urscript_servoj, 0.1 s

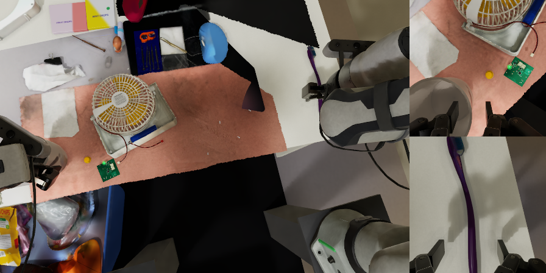R joints -10 7 0 -166 -1 177 8, 359 -367 17, 9 -2 -100, -31 -95 0, 74. L joints -20 -16 34 -169 4 160 56, 359 342 100, 11 -12 -99, -73 -69 0, 40. Camera 209 6 756, 18 -5 -98, -27 -96 0
servoj([-0.1781, 0.1194, -0.0040, -2.8920, -0.0199, 3.0919, 0.1430]) # right
rq_move(40) # right
servoj([-0.3529, -0.2858, 0.5913, -2.9428, 0.0661, 2.7864, 0.9764]) # left
rq_move(139) # left

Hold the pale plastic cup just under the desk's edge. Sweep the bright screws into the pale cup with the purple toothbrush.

servoj([-0.1730, 0.1252, -0.0139, -2.8889, -0.0314, 3.0909, 0.1390]) # right
rq_move(38) # right
servoj([-0.3569, -0.2859, 0.5931, -2.9431, 0.0580, 2.7872, 0.9793]) # left
rq_move(141) # left
